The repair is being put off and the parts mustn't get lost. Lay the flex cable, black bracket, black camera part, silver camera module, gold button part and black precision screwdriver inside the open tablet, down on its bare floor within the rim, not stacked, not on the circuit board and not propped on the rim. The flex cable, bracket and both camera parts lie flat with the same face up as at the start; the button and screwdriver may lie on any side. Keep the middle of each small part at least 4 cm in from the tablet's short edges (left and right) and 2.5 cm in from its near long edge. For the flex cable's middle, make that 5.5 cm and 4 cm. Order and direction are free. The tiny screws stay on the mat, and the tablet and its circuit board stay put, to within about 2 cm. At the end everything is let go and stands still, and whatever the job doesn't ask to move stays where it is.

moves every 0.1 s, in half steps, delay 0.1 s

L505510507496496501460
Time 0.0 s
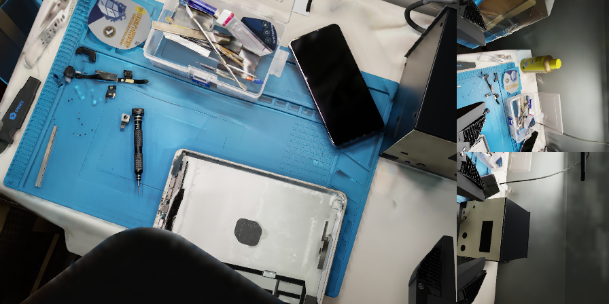C579 R567657260517528595599498483083e535604123 L433660302544561566584500445082e402619178

L507520512491494503460
L516518515490496502460e462522548
L515516518490494502460e462522553
L510514509492496501470
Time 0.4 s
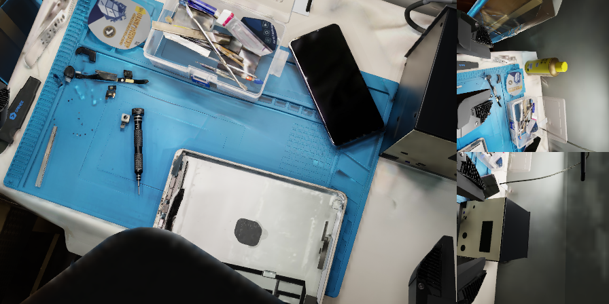C579 R567657260517528595599498483083e535604123 L434664304539566564586498450044e399623184

L511512513494498500480
L513520512491494503490
L516520515491494503500e488536560
L521516516490494502500e491534563
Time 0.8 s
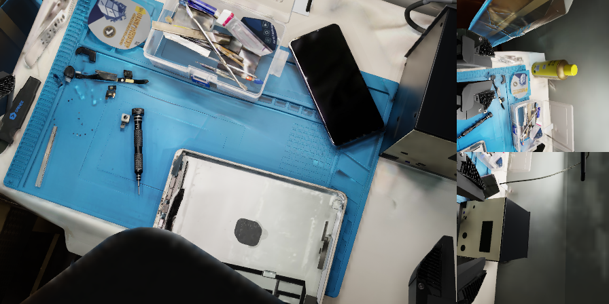C579 R567657260517528595599498483083e535604123 L436668306535571561588497453020e397629193

L516522513488494502500
L513510512494498500500
L517510511494496500500
L516518509490492502500
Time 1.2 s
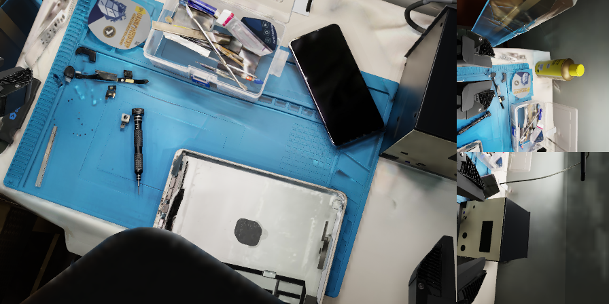C579 R567657260517528595599498483083e535604123 L438672308531576557590495457020e397636204

L526518512489494500500e487512558
L519520510490494502500
L518522508488494502500
L518514504491498499500e478494534
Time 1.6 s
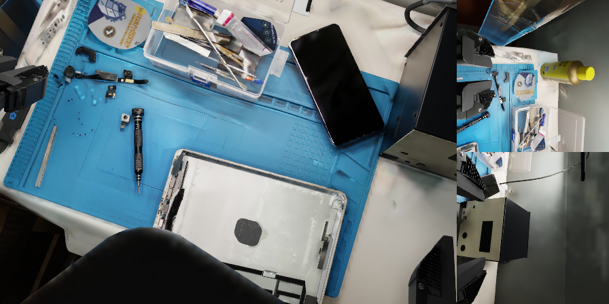C579 R567657260517528595599498483083e535604123 L441676310526581553593495463020e397640214

L518512504491498499500e477490530
L517520500489494504500
L525522499488494502500
L527520498487494500500e462476535
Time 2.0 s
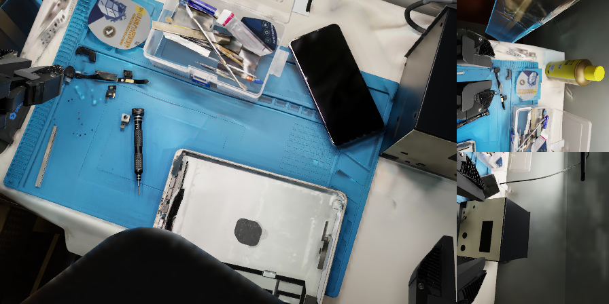C579 R567657260517528595599498483083e535604123 L445679310522585548594494467020e394639221

L527520498487494500500e455466538
L515520494491498503500
L516518492491496503500
L521516494488494502500
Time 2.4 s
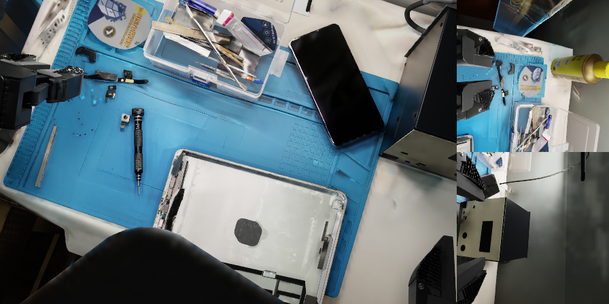C579 R567657260517528595599498483083e535604123 L449683310519588543596493472020e389635228

L527516492488494502500e489488538
L526516495488494502500e486486537
L524518491488494502500
L517514494493496503500
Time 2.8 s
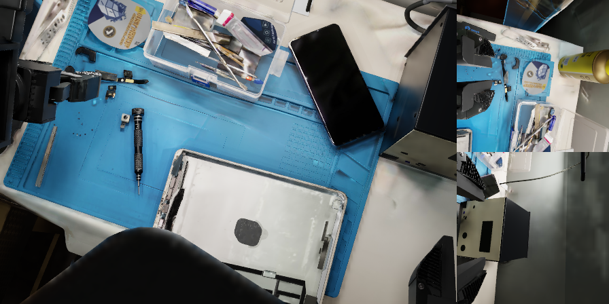C579 R567657260517528595599498483083e535604123 L453686309515592537597493477020e387634235

L519512493492496501500e490488529
L522512490490494502500e488482536
L520516486489494504500
L524516485486494503500
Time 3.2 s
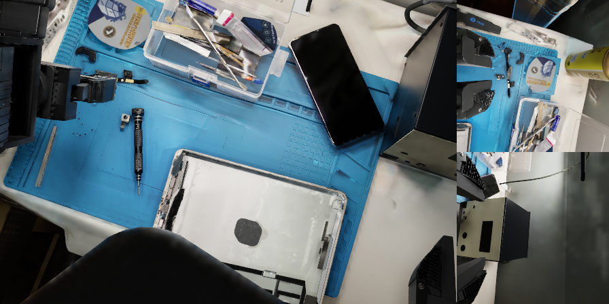C579 R567657260517528595599498483083e535604123 L457688307512594532598493482020e387632240

L526514488488492502500e502492540
L519510493492496501500e488480536
L515510488493498503500
L518514485491494503500
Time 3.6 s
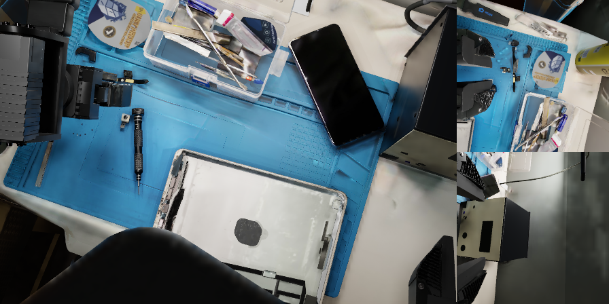C579 R567657260517528595599498483083e535604123 L461691305509596525599494486020e387631246

L523516483488492502500e507496530
L523514483488492502500e501488536
L516512486489494504500
L514512486490496502500
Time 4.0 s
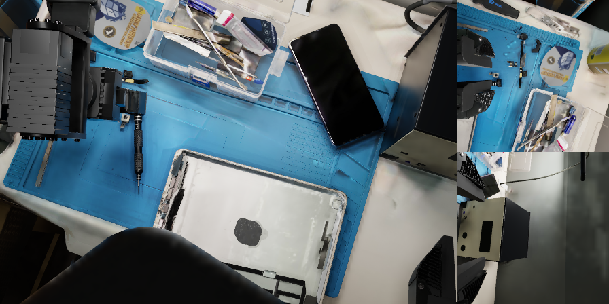C579 R567657260517528595599498483083e535604123 L465693301506598518600496492020e389631251

L513512489492496501500e499490522
L508512488492496501500e493482526
L505512490493496503500
L507512489494496502500
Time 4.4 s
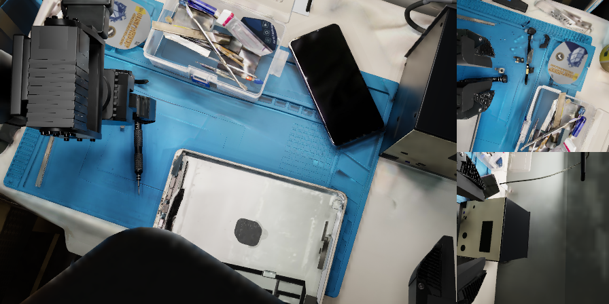C579 R567657260517528595599498483083e535604123 L467696299504599512600496495020e390630255

L508510488494496502500e499488520
L505510492494496502500e493480528
L502508495496498501500
L504508492496498501500
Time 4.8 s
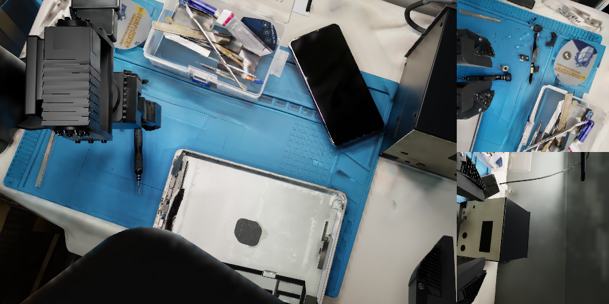C579 R567657260517528595599498483083e535604123 L468698297503600509600497498020e390629258

L504508492494496502500
L505506492494496500500e495480527
L505504496e490470531
L497504499
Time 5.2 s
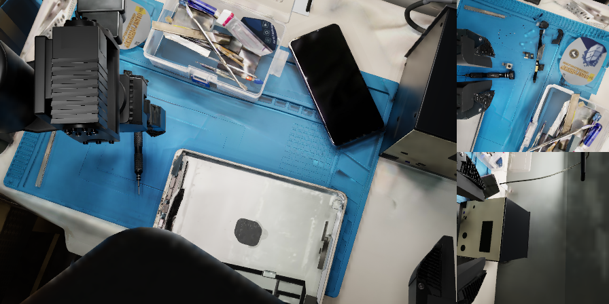C579 R567657260517528595599498483083e535604123 L469699295502600505600498501020e390628260

L502506493496500501500
L500508494
L500508496496496501500e497482520
L502510493496496501500e496478525
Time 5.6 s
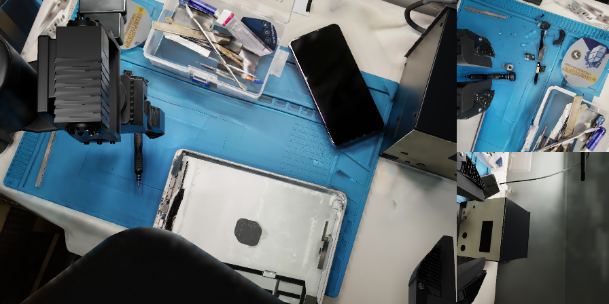C579 R567657260517528595599498483083e535604123 L469700294501600503600499502020e390626263

L498508494496498501500
L500508494496498501500
L497506499
Le499492509
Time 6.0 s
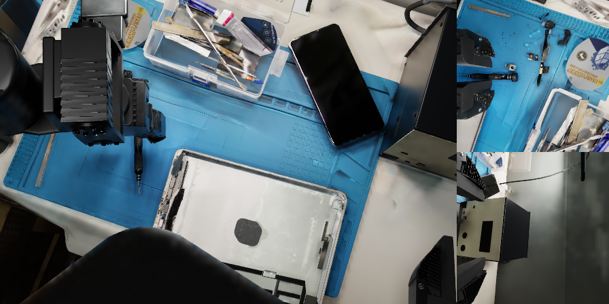C579 R567657260517528595599498483083e535604123 L469702293500600501600500503020e389623265

Le499492509
hold
hold
hold
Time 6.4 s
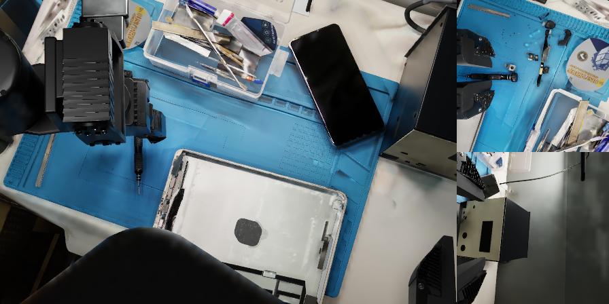C579 R567657260517528595599498483083e535604123 L469702293500600501600500504020e390623266

L502502499
L503506497499502498500
L506508498
L504510499e503490514
L504510499e503488518
L500508500
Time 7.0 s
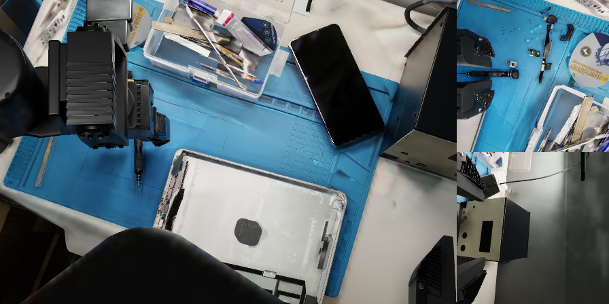C579 R567657260517528595599498483083e535604123 L470704293501600500600499503020e390622267

L500510500
L500512500
L500512500
L500512500e503490514
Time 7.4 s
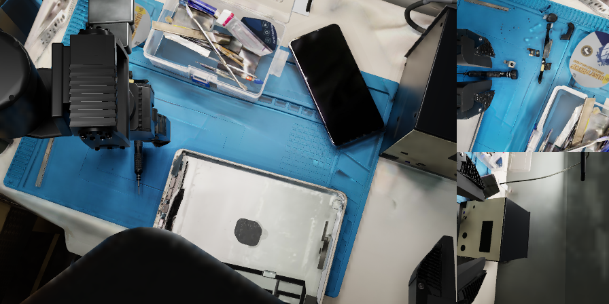C579 R567657260517528595599498483083e535604123 L470705293501600501600499503020e390621269

L499512498e502488516
L496510501
L498508501
L499508503
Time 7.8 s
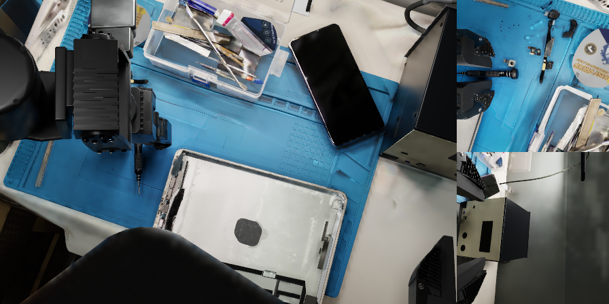C579 R567657260517528595599498483083e535604123 L470707292501600500600499503020e390620270

L501508502
L501510502
L500510500e504492511
L500510500e503490514
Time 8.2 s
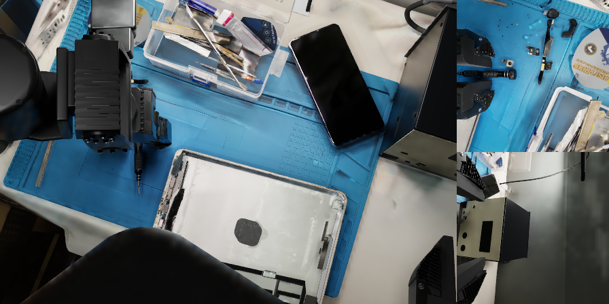C579 R567657260517528595599498483083e535604123 L470709292501600500600499503020e391620270

L497508503
L500500500
hold
hold
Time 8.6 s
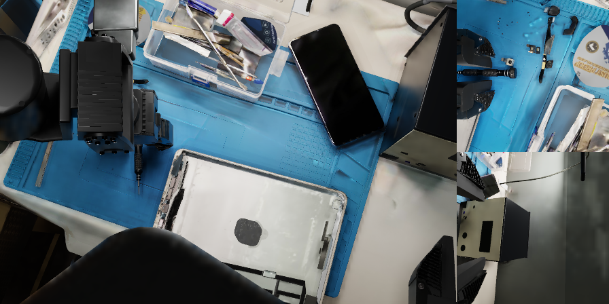C579 R567657260517528595599498483083e535604123 L471709292501600500600499503020e391619272

hold
hold
L498498501500502500494
L496496501500502500494
L496498501500502500489
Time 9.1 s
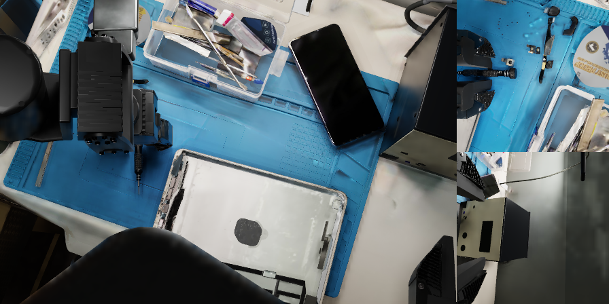C579 R567657260517528595599498483083e535604123 L470709292501600500600499502018e391619272

L499498503500502500491
L501498502500500500492
L501500502500500500493
L500500500500500500495
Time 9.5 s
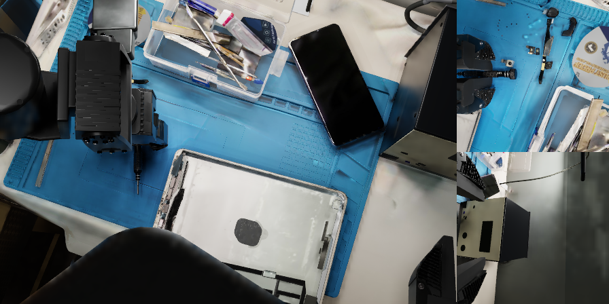C579 R567657260517528595599498483083e535604123 L470709292501600501600499501011e391619272

L500500500500500500495
L502486499500506500504
L506474498500512500500
L514466497500524500500
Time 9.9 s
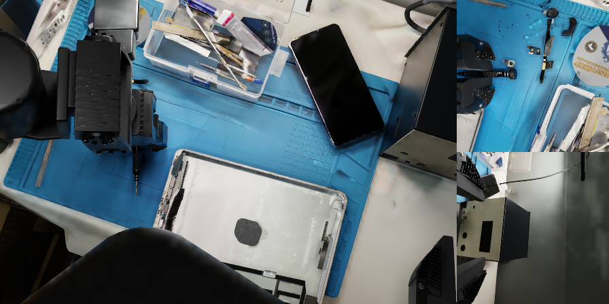C579 R567657260517528595599498483083e535604123 L470707292500600500600500499011e391619272

L519468495500534500500
L527472492499538498500
L528476490499538498500
L526482490502534499500e525490531
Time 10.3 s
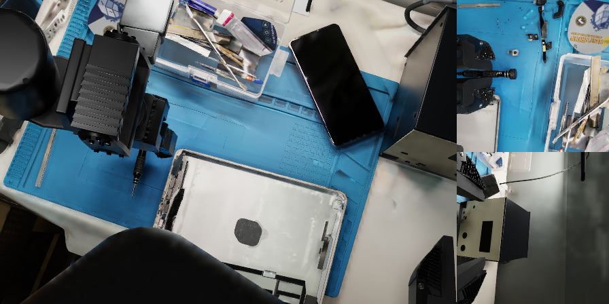C579 R567657260517528595599498483083e535604123 L474701290500600500597500475011e393617276

L526486490502532499500e527488533
L521488492500526500500
L522490492500524500500
L522492490500528500500
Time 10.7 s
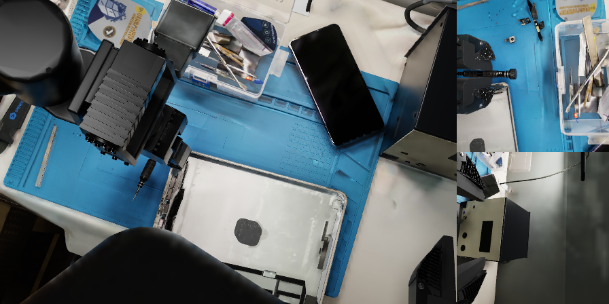C579 R567657260517528595599498483083e535604123 L478699287500600500589500455011e398616281

L522494490499524498500
L521494492500524500500e528486528
L524496491500528500500e534482534
L521494494500526500500
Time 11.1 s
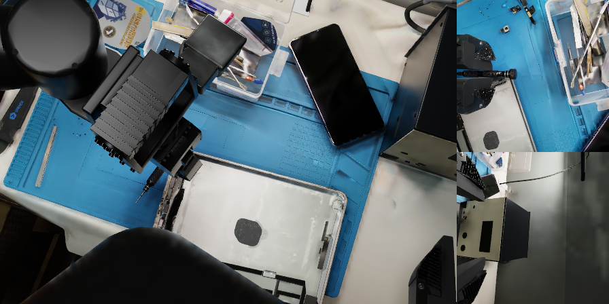C579 R567657260517528595599498483083e535604123 L483697285501600499579499439011e404616285

L521496492500524500500
L524496489500528500500
L522498490500524500500
L522498492502524499500e536480527
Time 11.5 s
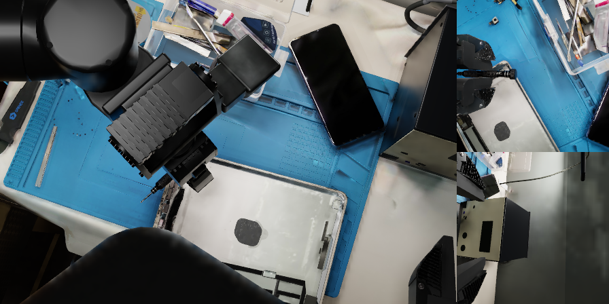C579 R567657260517528595599498483083e535604123 L487697282500600499566499425011e410615290

L524500489500528500500e541476530
L519498495502526499500
L521500494502524499500
L524502491500528500500
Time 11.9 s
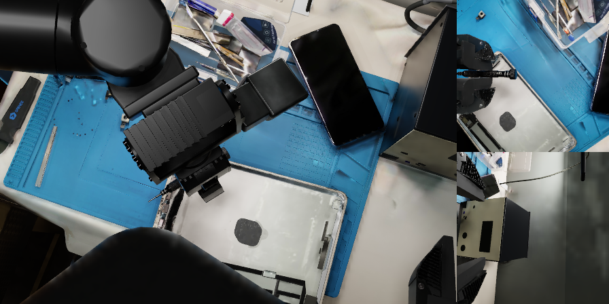C579 R567657260517528595599498483083e535604123 L491697280501600500551499414011e418612294

L524500491500526500500e543486518
L522502492500524500500e542484516
L522502492503528501500
L519502493503524501500
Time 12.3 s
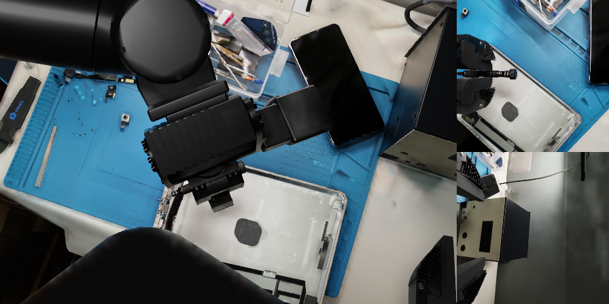C579 R567657260517528595599498483083e535604123 L496697277501600499534499406011e426611297

L520504490500524500500
L522506492500528500500
L522506492500524500500
L521506492500522500500
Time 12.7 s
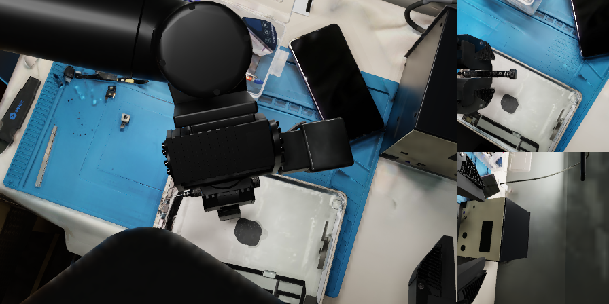C579 R567657260517528595599498483083e535604123 L500698275500600499516499401011e434611298

L519508493500524500500
L521506492500524500500
L515504494500514500500
L512506493500512500500e524482508
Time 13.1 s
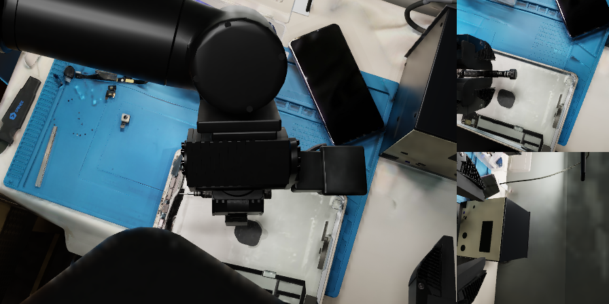C579 R567657260517528595599498483083e535604123 L503699273500600499500499400011e441611298

L511508496500516500500e527476509
L511506500502518499500
L509506497502516499500
L509506495500514500500
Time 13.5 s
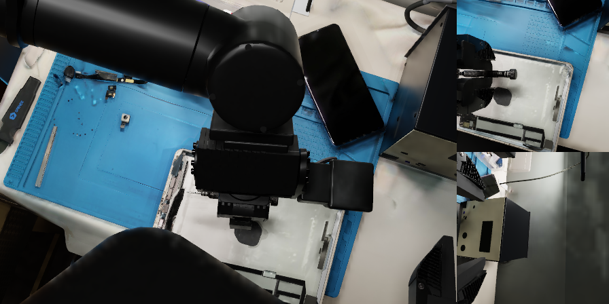C579 R567657260517528595599498483083e535604123 L505701272500600499489500401011e445609299

L509504495500508500500e520476508
L506504498500506500500e519470510
L503506503503510501500
L504508500500512500500
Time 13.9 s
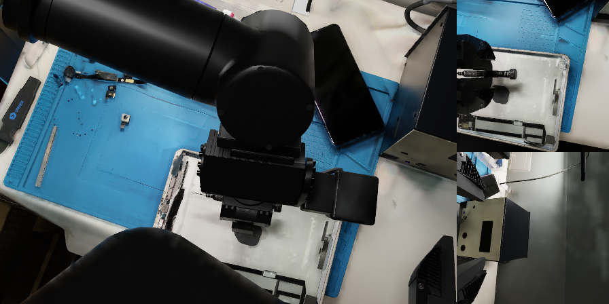C579 R567657260517528595599498483083e535604123 L507702271500600499483499401011e448606299

L505508496500512500500
L506506498500510500500e517480504
L506506493500510500500e519474506
L504506505503512501500
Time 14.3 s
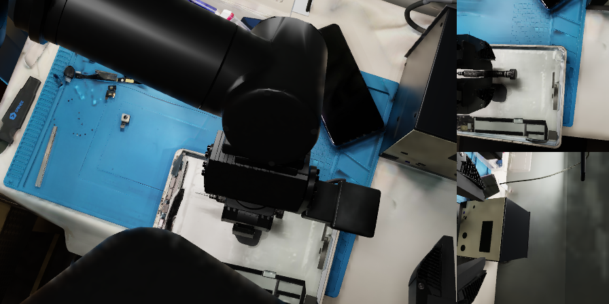C579 R567657260517528595599498483083e535604123 L508704270500600499476499403011e451605300

L502504499500508500500
L502504499
L500508500
L500510500e507490502
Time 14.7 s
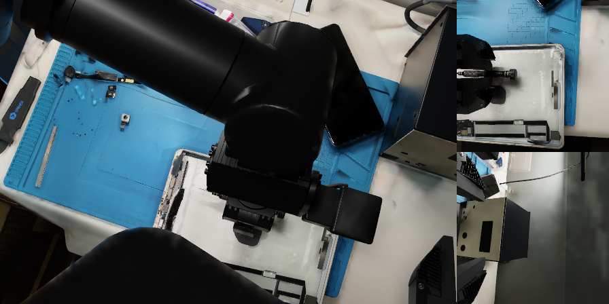C579 R567657260517528595599498483083e535604123 L508705271500600499471500404011e453603300

L500508500e510486503
L499502503501500502514
L500500500500500500511
L501500502500500500508
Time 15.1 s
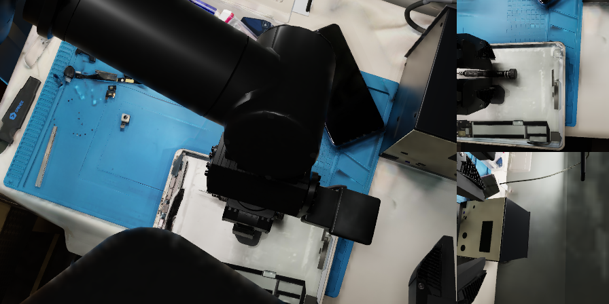C579 R567657260517528595599498483083e535604123 L508706270500600499471499404016e454602300

hold
hold
hold
L494484507500494500500
L489470511500486500500
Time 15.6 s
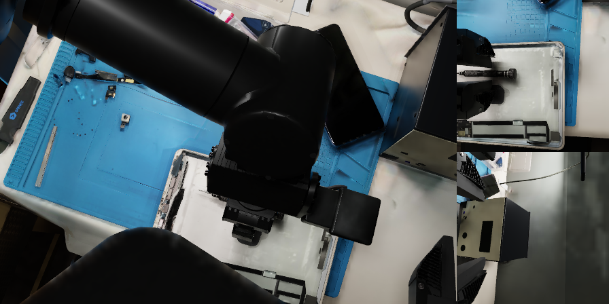C579 R567657260517528595599498483083e535604123 L508706271500600499472499404020e453601300

L480464520500474500500
L471468526500466500500
L471478526500470500500
L477486519500476500500
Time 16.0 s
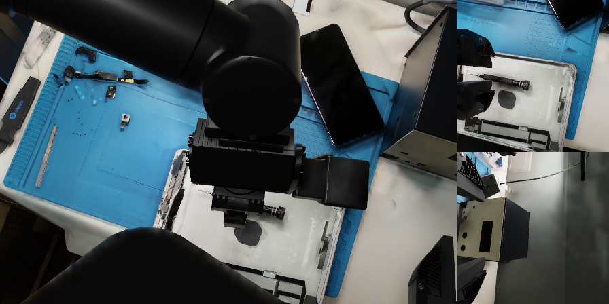C579 R567657260517528595599498483083e535604123 L503700275500600500490500401020e446599302

L480490516499478498500
L480492514499482498500
L480494514500482500500
L480494516500480500500
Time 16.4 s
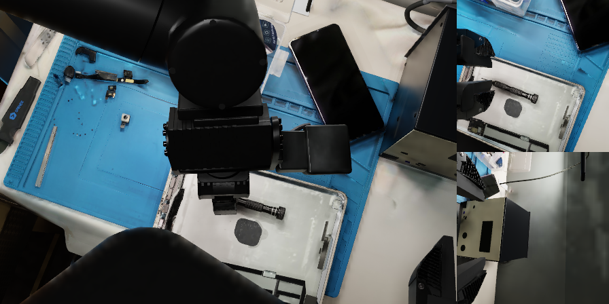C579 R567657260517528595599498483083e535604123 L499698278500600500505500400020e438597303

L477494517500480500500
L478494517500482500500
L480496514498480501500
L478496517498480501500
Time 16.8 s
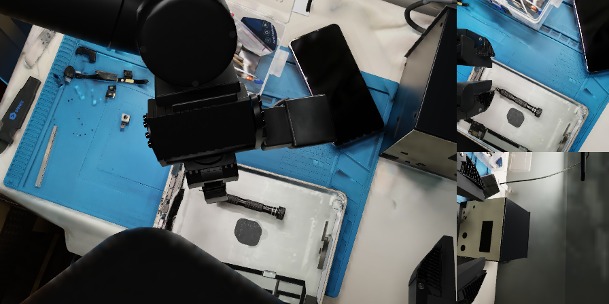C579 R567657260517528595599498483083e535604123 L495697282500600500519500402020e431597303

L477496517500480500500
L480496516500482500500e463506492
L480498514500482500500e465508492
L478500515500480500500
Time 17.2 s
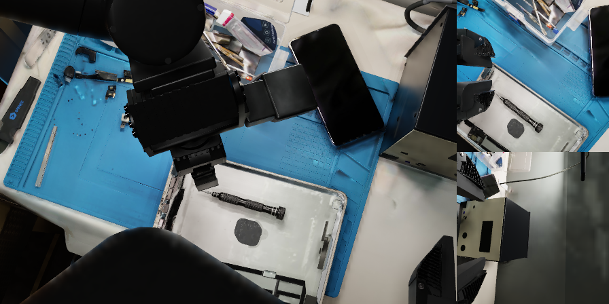C579 R567657260517528595599498483083e535604123 L490697286500600500532500405020e425597302

L477498517500478500500
L480498514499480498500
L481498513499480498500
L480500514498480501500
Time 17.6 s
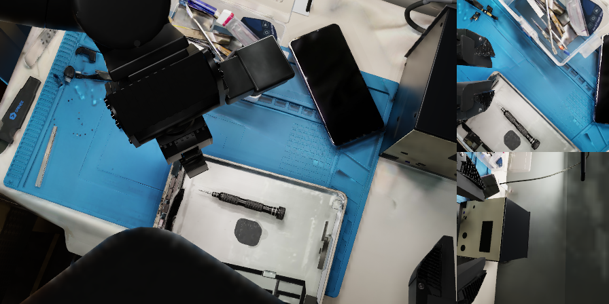C579 R567657260517528595599498483083e535604123 L486696289500600500546500411020e418597300

L478500517498480501500
L478500517500482500500
L478500517500480500500
L480500514500480500500
